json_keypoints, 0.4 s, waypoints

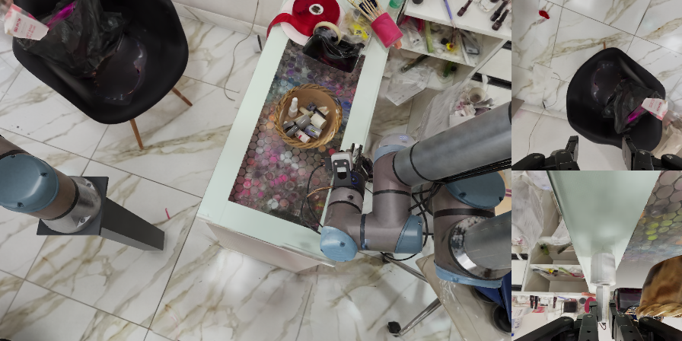R 135 -279 79, 87 -32 -39, 34 94 -2, 14. L 361 500 412, 49 1 -87, 1 100 2, 50. Camera -206 -8 897, 33 -1 -95, 0 -100 1
{"right": {"points": [30.9, -240.7, 125.2, 129.0, -295.0, 79.1, 140.5, -262.7, 78.4]}, "left": {"points": [302.1, 499.0, 516.9, 361.4, 535.3, 413.0, 360.6, 465.6, 411.6]}}

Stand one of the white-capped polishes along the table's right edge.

{"right": {"points": [30.9, -240.7, 123.8, 125.0, -306.0, 77.7, 144.4, -251.5, 76.5]}, "left": {"points": [268.9, 364.0, 463.5, 331.5, 396.5, 360.4, 321.0, 327.8, 355.9]}}
